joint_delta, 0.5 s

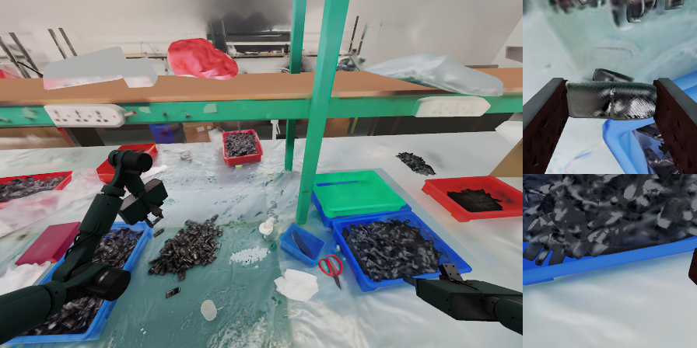R joints 109 -73 62 146 -2 -110 -148, 416 -424 137, 65 -1 -76, -2 -100 0, 86. L joints -143 -91 102 -81 -8 122 99, 633 416 98, 0 0 -100, -92 39 0, 38. Base. Camera 207 -1 645, 79 2 -61, 2 -100 -1

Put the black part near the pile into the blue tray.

L508489439463550507444495 B500500500
